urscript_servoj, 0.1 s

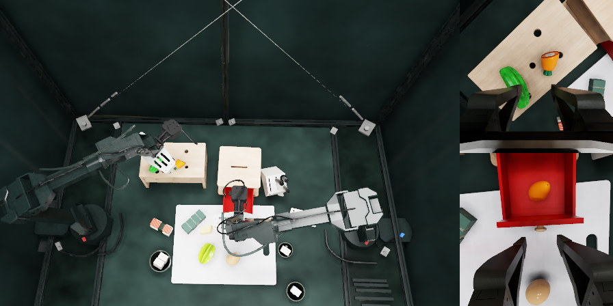R joints 7 18 -3 -21 83 104, 7 -40 105, 39 -1 -92, -2 -100 0, 37. L joints 33 -18 21 4 74 -17, 173 201 197, 19 -16 -97, -67 -74 -1, 41. Camera -293 -18 1300, 41 1 -91, 2 -100 0
servoj([0.1233, 0.3070, -0.0506, -0.3713, 1.4444, 1.8123]) # right
rq_move(86) # right
servoj([0.5714, -0.3137, 0.3605, 0.0737, 1.2908, -0.3040]) # left
rq_move(66) # left

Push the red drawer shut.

servoj([0.2019, 0.3780, 0.0177, -0.5568, 1.4165, 1.9724]) # right
rq_move(82) # right
servoj([0.5691, -0.3207, 0.3472, 0.0770, 1.2919, -0.2991]) # left
rq_move(63) # left
